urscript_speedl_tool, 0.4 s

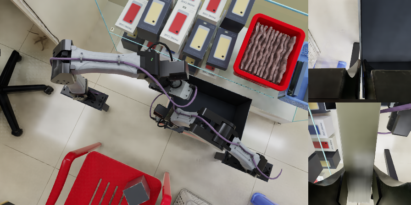R 29 836 225, 29 96 -1, -42 12 -90, 34. L 145 1133 55, 11 99 -13, 36 8 93, 4. Camera 975, 0 99 17, 100 0 0

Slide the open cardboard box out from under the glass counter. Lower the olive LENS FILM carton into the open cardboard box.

speedl(in_tool([0.037, -0.015, 0.113, -0.08, 0.00, -0.03]), a=5) # right
rq_move(255) # right
speedl(in_tool([0.009, 0.000, -0.001, 0.00, -0.01, -0.01]), a=5) # left
rq_move(255) # left
